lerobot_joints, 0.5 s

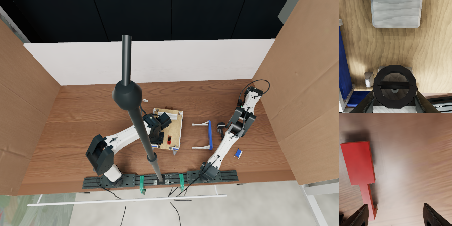R joints -38 141 129 -85 11 -25, 335 -547 72, -22 -7 -97, -20 -97 12, 54. L joints -50 94 74 -71 1 -41, 182 26 133, -1 -1 -100, -17 -98 1, 34. Camera -149 -35 1010, 51 -3 -86, -5 -100 0
{"right_j1.pos": -37.6, "right_j2.pos": 141.0, "right_j3.pos": 128.7, "right_j4.pos": -85.0, "right_j5.pos": 10.6, "right_j6.pos": -24.6, "right_grip.pos": 56, "left_j1.pos": -50.5, "left_j2.pos": 93.7, "left_j3.pos": 74.4, "left_j4.pos": -70.6, "left_j5.pos": 0.7, "left_j6.pos": -40.6, "left_grip.pos": 35}

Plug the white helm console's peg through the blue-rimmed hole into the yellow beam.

{"right_j1.pos": -35.2, "right_j2.pos": 140.4, "right_j3.pos": 119.1, "right_j4.pos": -75.5, "right_j5.pos": 2.2, "right_j6.pos": -26.2, "right_grip.pos": 56, "left_j1.pos": -50.5, "left_j2.pos": 94.0, "left_j3.pos": 76.1, "left_j4.pos": -72.5, "left_j5.pos": 0.7, "left_j6.pos": -41.2, "left_grip.pos": 53}
